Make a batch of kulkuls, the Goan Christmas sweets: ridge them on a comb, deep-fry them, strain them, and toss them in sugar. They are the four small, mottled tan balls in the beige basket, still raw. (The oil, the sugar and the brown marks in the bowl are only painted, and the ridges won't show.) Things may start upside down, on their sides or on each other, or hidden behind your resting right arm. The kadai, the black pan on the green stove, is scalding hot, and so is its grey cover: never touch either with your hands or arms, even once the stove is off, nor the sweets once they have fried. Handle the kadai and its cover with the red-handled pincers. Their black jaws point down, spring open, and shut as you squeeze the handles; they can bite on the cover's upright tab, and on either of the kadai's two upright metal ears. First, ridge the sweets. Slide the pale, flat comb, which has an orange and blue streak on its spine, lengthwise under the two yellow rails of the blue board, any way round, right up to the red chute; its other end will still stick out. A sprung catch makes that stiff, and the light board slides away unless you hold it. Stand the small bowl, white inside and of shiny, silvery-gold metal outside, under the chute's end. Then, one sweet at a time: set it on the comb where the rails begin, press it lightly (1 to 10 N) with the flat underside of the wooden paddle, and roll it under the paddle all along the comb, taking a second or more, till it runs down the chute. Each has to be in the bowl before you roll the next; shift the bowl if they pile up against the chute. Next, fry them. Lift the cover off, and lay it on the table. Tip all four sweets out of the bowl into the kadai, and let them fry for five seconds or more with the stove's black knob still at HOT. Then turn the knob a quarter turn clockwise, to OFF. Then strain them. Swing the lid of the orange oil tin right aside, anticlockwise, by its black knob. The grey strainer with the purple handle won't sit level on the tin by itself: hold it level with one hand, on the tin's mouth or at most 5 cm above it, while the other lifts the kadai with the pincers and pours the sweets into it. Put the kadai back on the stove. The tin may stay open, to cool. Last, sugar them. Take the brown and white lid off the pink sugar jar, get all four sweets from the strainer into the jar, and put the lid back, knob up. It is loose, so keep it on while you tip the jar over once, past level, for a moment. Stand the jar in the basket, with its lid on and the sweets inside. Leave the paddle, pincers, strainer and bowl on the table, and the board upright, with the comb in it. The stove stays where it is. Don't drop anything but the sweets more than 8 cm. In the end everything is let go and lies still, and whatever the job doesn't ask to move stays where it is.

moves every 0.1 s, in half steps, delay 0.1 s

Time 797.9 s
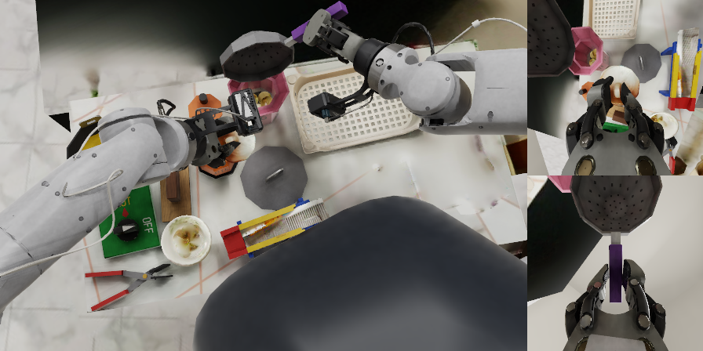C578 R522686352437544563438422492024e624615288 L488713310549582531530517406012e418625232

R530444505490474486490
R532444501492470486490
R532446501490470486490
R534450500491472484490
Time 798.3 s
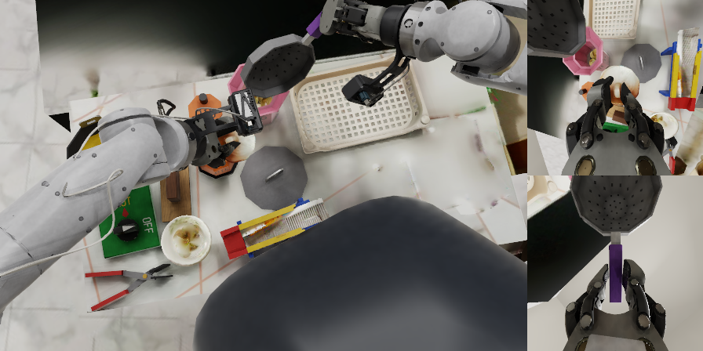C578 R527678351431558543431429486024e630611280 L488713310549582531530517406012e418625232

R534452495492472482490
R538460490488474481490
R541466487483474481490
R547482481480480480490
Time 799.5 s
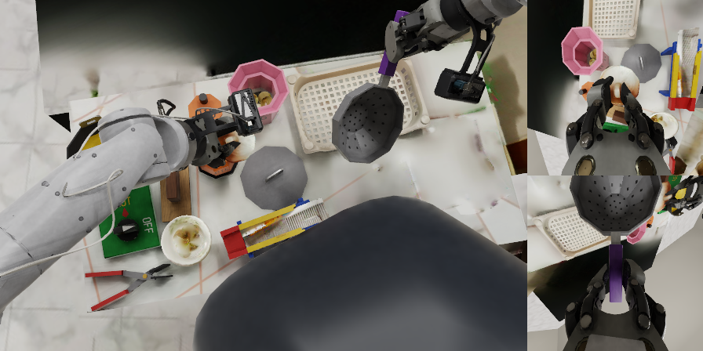C578 R553680334453588494412452497024e628600277 L488713310549582531530517406012e418625232

R539542459475512487490
R538546461477514487490
R536548460476514489490
R534550459476516491490
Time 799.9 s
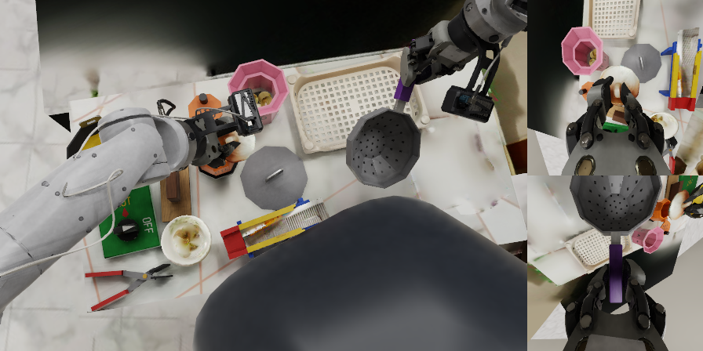C578 R561689327460590484408462512024e628601277 L488713310549582531530517406012e418625232

R534550459475520493490
R530552458474522495490
R528552459475522497490
R527554461475524499490
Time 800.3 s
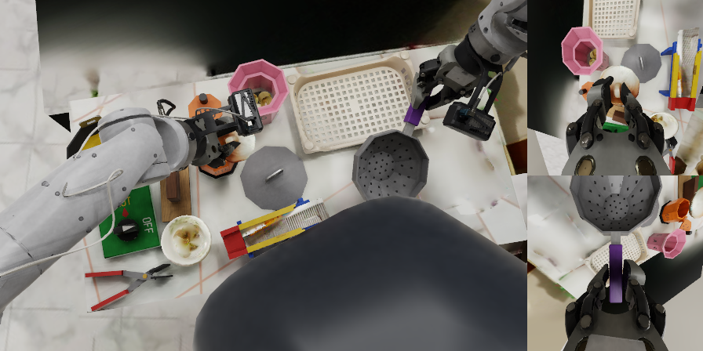C578 R568700319462589474410470531024e630605277 L488713310549582531530517406012e418625232

R526554463477526500490
R524556462476528502490
R523556461475530504490
R519558464476532506490
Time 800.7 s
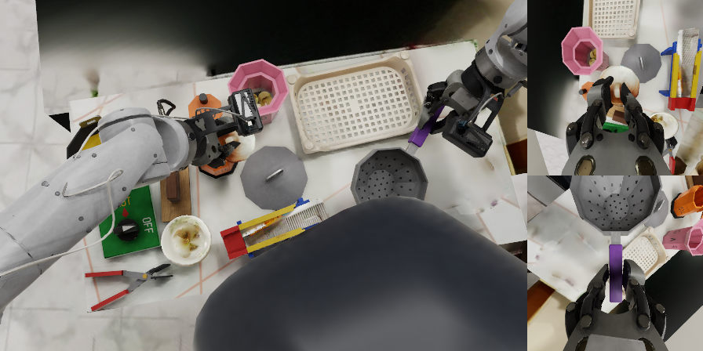C578 R574711313456584468418476551024e633612276 L488713310549582531530517406012e418625232

R517560464476534508490
R517558464476534508490
R519558466478534507490
R519558466478534507490
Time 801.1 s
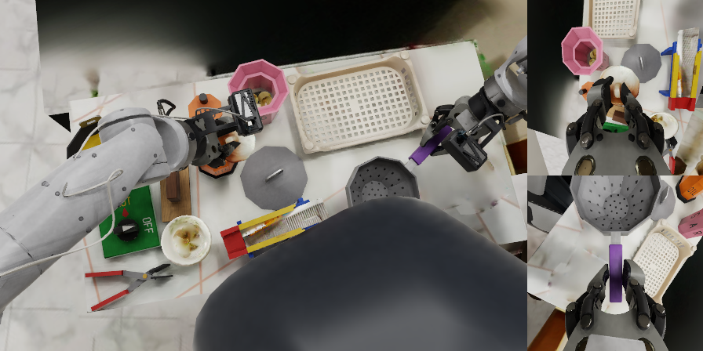C578 R578723306445577467433483573024e638621274 L488713310549582531530517406012e418625232

R517558466478534509490
R517558466478534509490
R517556466478530507490
R511536476486518503490
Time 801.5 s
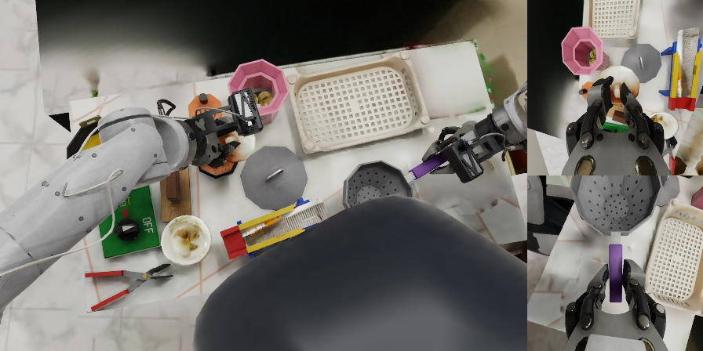C578 R582735300434569471453492588024e641629272 L488713310549582531530517406012e418625232

R505530485490514503490
R504530489492514504490
R503532486490512505490
R500520489492508504490
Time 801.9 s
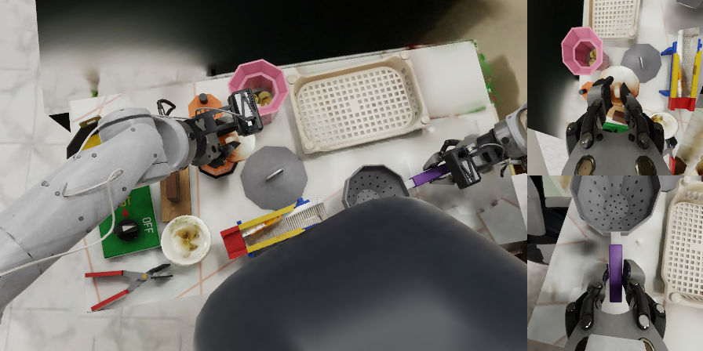C578 R584742297430566473462497593024e642636269 L488713310549582531530517406012e418625232

R494516498497506503490
R496514501
R496512501
R495508502
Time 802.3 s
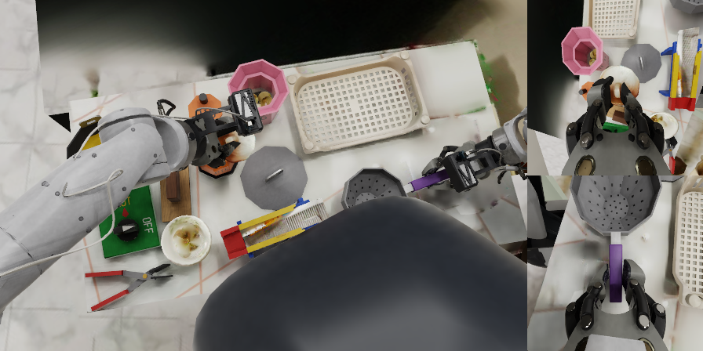C578 R585747296429566474465499594024e643642266 L488713310549582531530517406012e418625232

R495508502
R495510502
R495508502
R493504502
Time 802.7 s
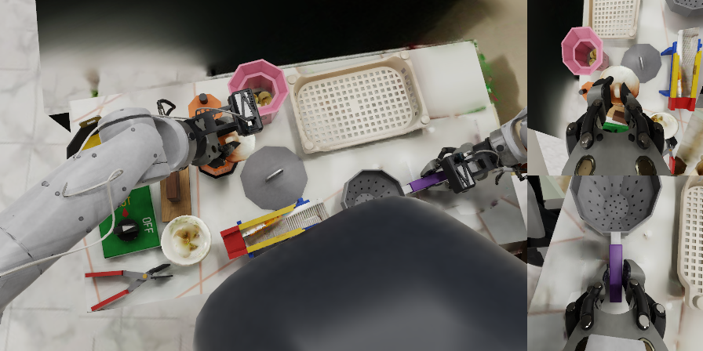C578 R585749296429565474465499594024e643645265 L488713310549582531530517406012e418625232

R497502501499502502523
R498500499499502502523
R498500499500500500518
hold
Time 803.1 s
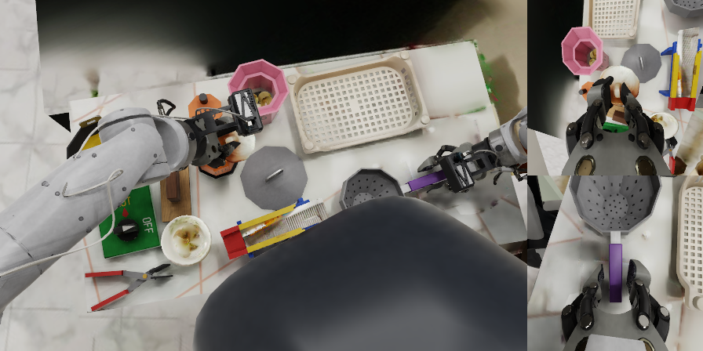C578 R584749297428565475466499594043e643647264 L488713310549582531530517406012e418625232

hold
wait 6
R502498501 L507500522
R502494501 L516500544
R513474505 L526500558
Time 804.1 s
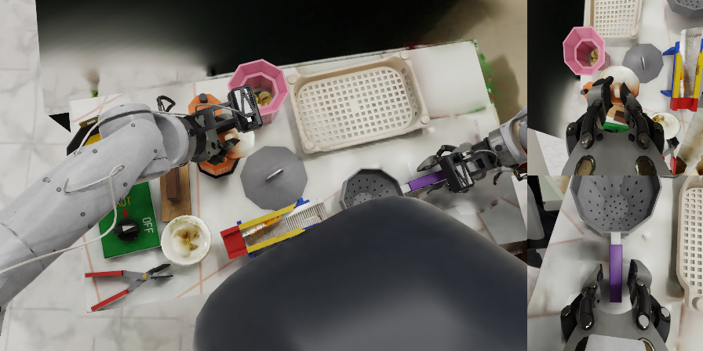C578 R584749296428565474465499594045e643645265 L488713313549582530530517406012e420626234

R524454509 L529500562
R526446511500502500515 L526500563
R517446511498504499515 L527500561
R487462512500510500520 L523504553
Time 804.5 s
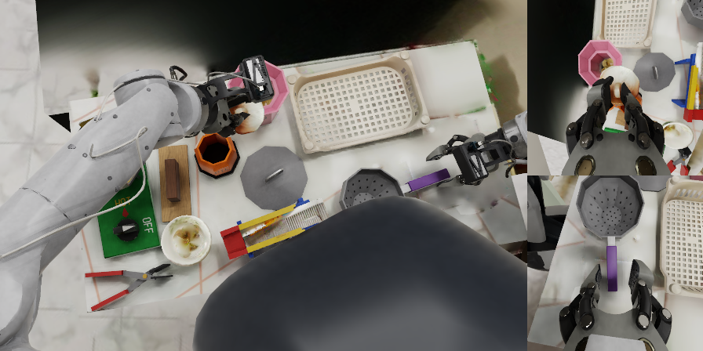C578 R586739299426563476468498595054e642635269 L492713325549582530530517406012e429629241

R458474521501516504513 L520506544e544530525
R442478519499518508517 L517508534e536528517
R438480524501520509511 L515508529
R438482524501520509514 L513506524
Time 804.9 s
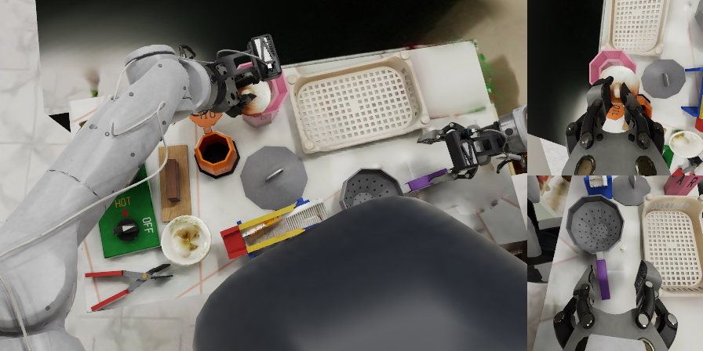C578 R578733304421560486480497598077e640629272 L496714333549582530530517406012e437633246

R438486524501520509509 L510506519
R433490525501520509512 L510506514
R432490524503520510508 L510506512
R431492526502520511510 L509506512
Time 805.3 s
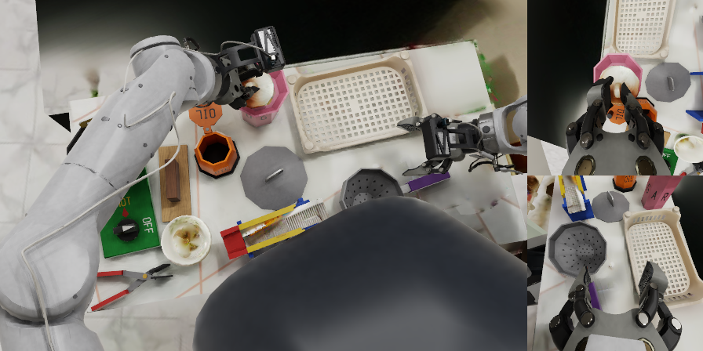C578 R565731310417556499496495600092e641631271 L497715337549582531530517406012e442635248

R431496526500520511507 L509506512
R430496528502522511511 L509508512
R430494528502522513508 L509508512
R431496526500522513512 L507506505
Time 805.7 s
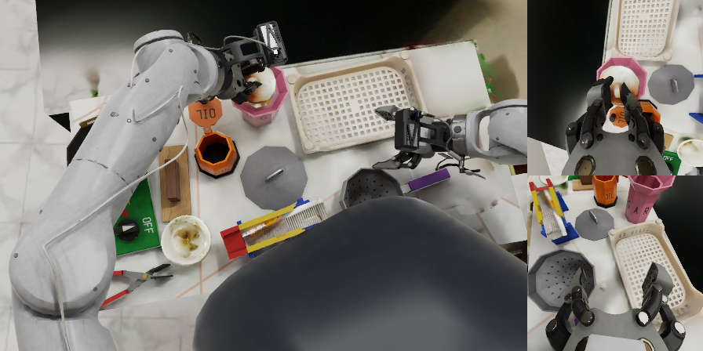C578 R552731315415551512511494599105e642641267 L498716340549581531530517406012e446637249

R430496530502524513508 L504502501
R428494529502524513508
R428494527502522513505
R428492527502522513500 L503502497
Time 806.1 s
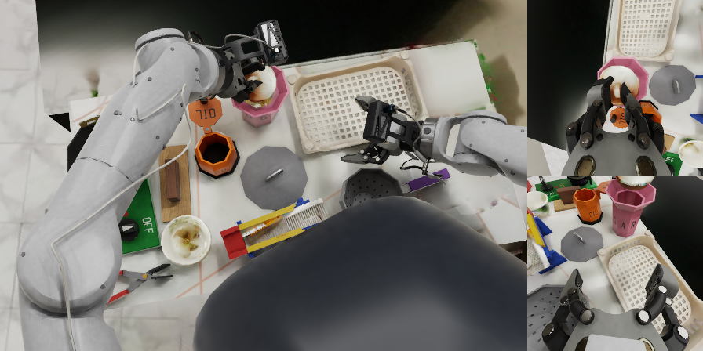C578 R539731321415544527528495596116e641656262 L498716340549582531530517406012e447637250

R431496526500522511500 L503502497
R432496524500520511500 Le508492503
R434496523500520511500 Le508490503
R444498520501516509500
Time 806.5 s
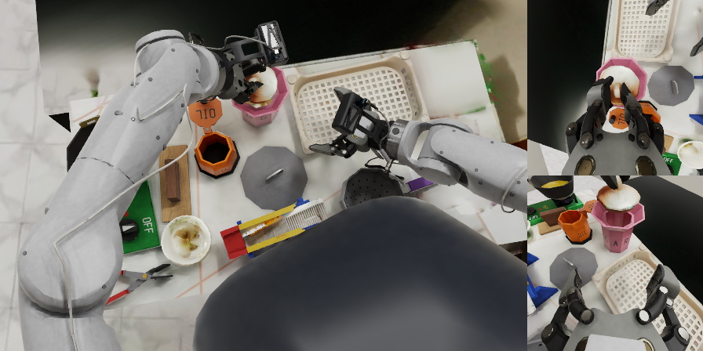C578 R526730327417539541543496590118e635670258 L498717340550581530530517406012e447637250

R451498516501514509500
R463500514500512506500 L504498501
R469500510498510506500 L504498501
R475500510501508504500
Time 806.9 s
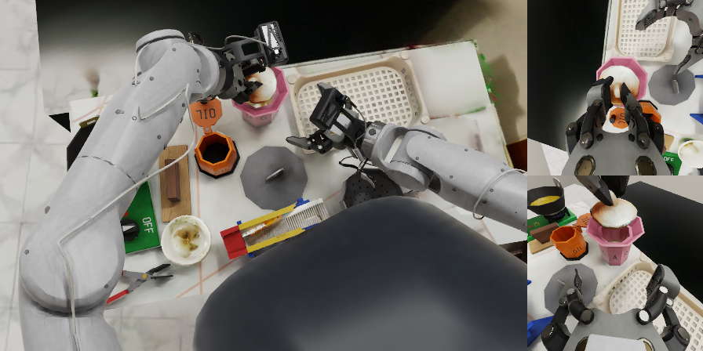C578 R518730331420534549551498586118e629679257 L498717340549582530530517406012e448636250

R478502507501506503500
R483502505499506502500
R485502505
R487502506499504502500
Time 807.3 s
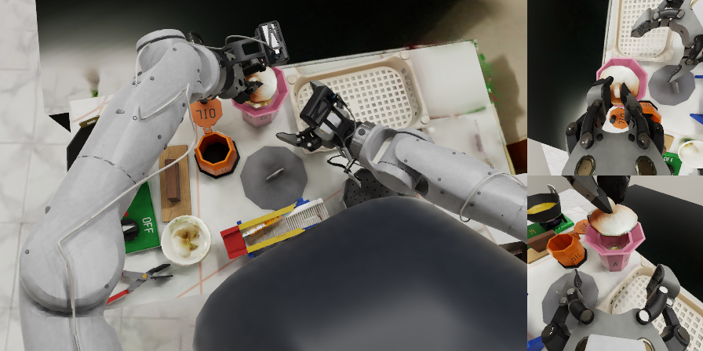C578 R514730332421533552555499583118e625683256 L498717340549582530530517406012e448636250

R489502507
R493502502
R493502502500504500500
R490504505502506501500
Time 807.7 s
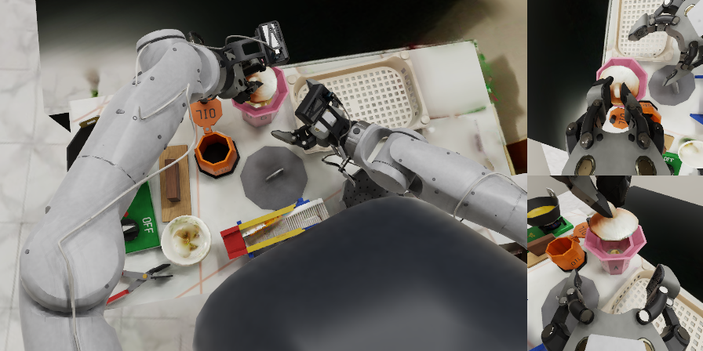C578 R512730333422532554557500582118e624685256 L498716340549582531530517406012e448636250

R489502500
R496502499
Le508494503
Le508494503
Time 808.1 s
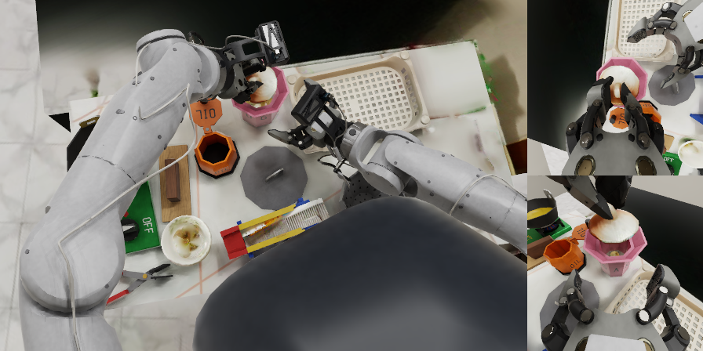C578 R511730334423531555558499581118e622686256 L499716340549581531530517406012e448636250

hold
hold
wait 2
L502514501499500496490
L502524501501502492490
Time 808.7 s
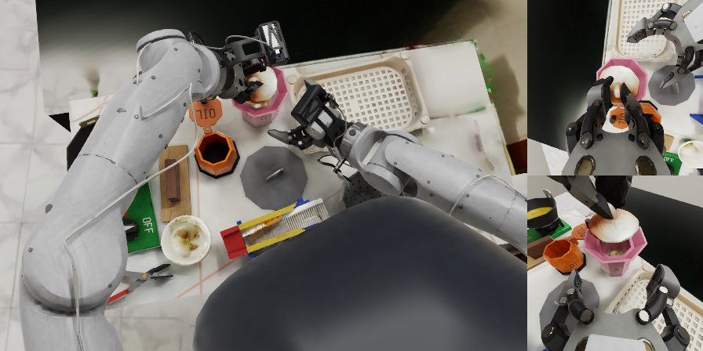C578 R511730333423531556558499581118e622686256 L499717340550581531530517406012e448635250

L499528496
L497524497
L501518498499500497490
L499520497
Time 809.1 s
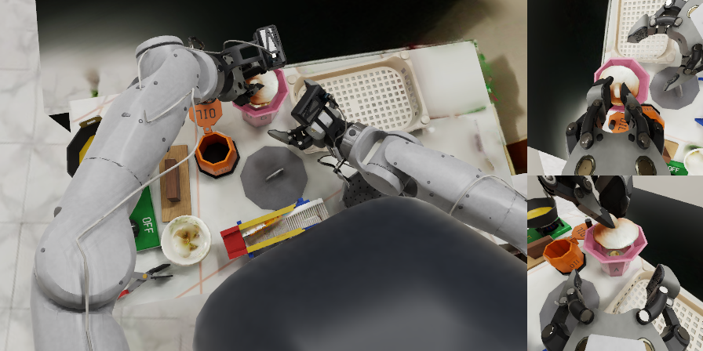C578 R511730333423531556558499581118e622686256 L499720340553579531530517406012e450639250

L499514497
L499512497
L499514497
L499518497
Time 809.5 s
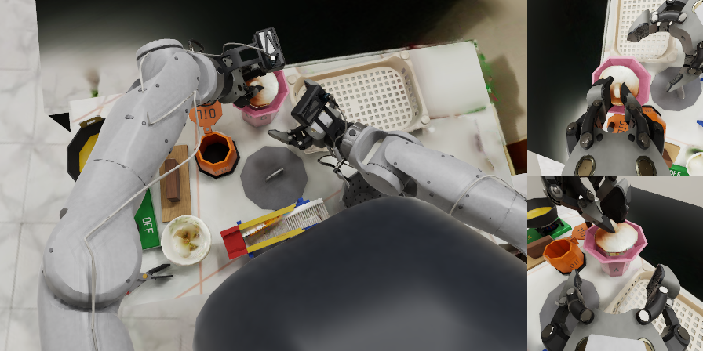C578 R511730333423531556558499581118e622686256 L499723340553579531530516406012e451641250

L499514497
L499508497
L499506497
L499506497
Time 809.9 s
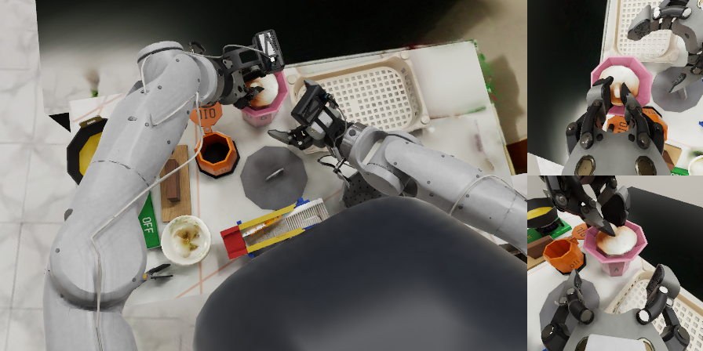C578 R511730333423531556558499581118e622686256 L499724340553579531530516406012e452642250

L499506496
L498506495
L498506495
L497506497
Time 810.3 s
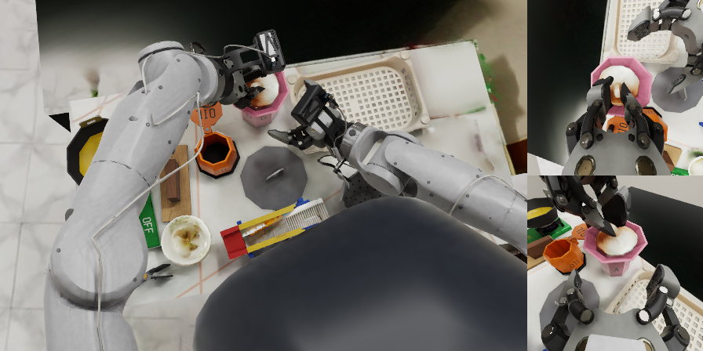C578 R511730333423531556558499581118e622686256 L499724340554579531530516406012e452642250

L497506497
L497506497
L498506495
L498506495
L497506497
L497506497
L497506497
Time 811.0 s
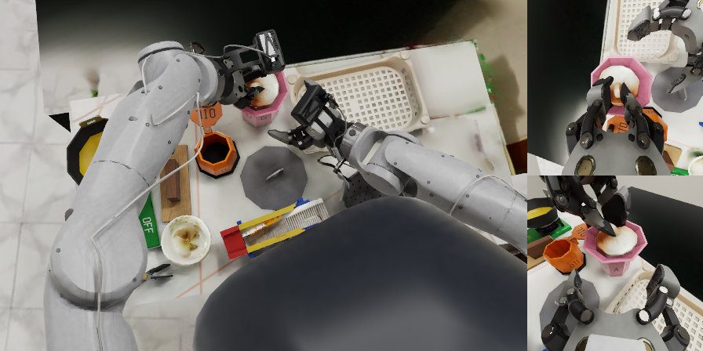C578 R511730333423531556558499581118e622686256 L499724340553579531530516406012e452642250

L498506495
L498506495
R486512510 L497506497
R473522520 L497506497
R463524525 L497506497
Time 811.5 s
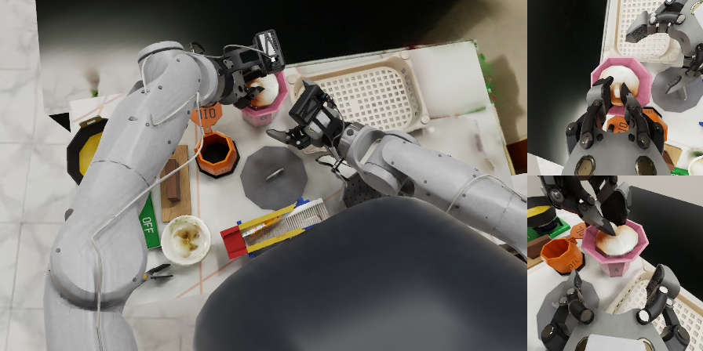C578 R509732334423531556558499581118e620687256 L499724340554579531530516406012e452642250

R463524527 L497506497
R461524526 L498506495
R463524527 L498506495
R463522525 L497506497
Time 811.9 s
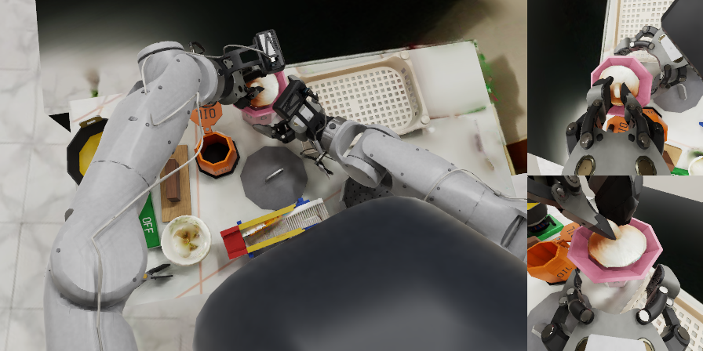C578 R502737339423532556558499581118e611692259 L499724340554579531530516406012e452642250

R465522526 L497506497
R477512515499500502460 L497506497
R491502507499500502460 L497506497
R497498501500500500460 L497506497
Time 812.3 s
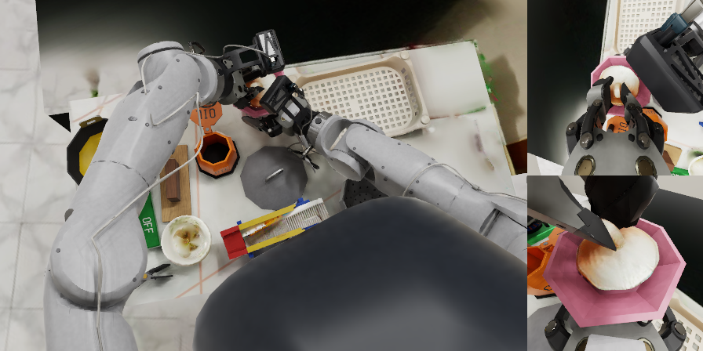C578 R497741343423531556559500581100e604694261 L499724340553579531530516406012e452642250

R499498502500500500460 L499506496
R499498502500500500460 L499506496
R500498500500500500460 L498506495
R500476500 L498484495500500500490
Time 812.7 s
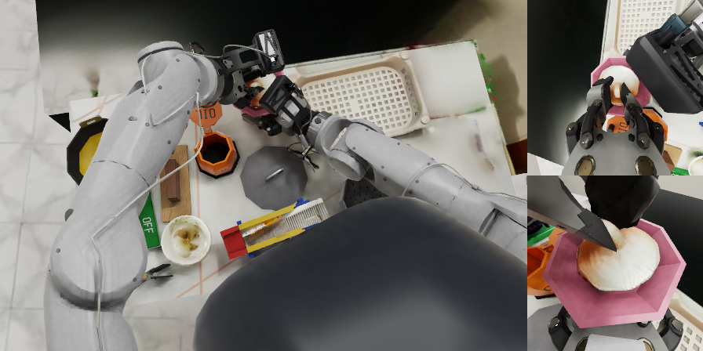C578 R497741343423531556559500581095e604694261 L499724341553579531530516406012e451641250

R499456502503500499490 L498462495
R500436506509500499490 L495446496508500496490
R500432506514498497490 L492442497515500495490
R501432504522498493490 L490446488520500492490
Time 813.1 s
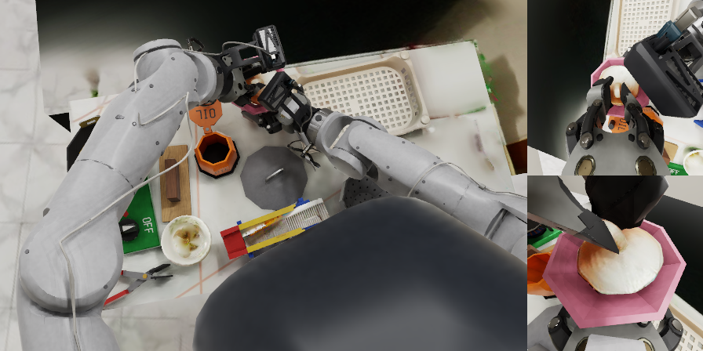C578 R497734343424532556558496581095e607693262 L499717340554577534531519407012e445636249

R502430507526498493490 L492444486523498489490
R499432504529498489490 L490448479526500488490
R499434504534498489490 L490452479530500488490
R497434501534496489490 L490454479533498486490
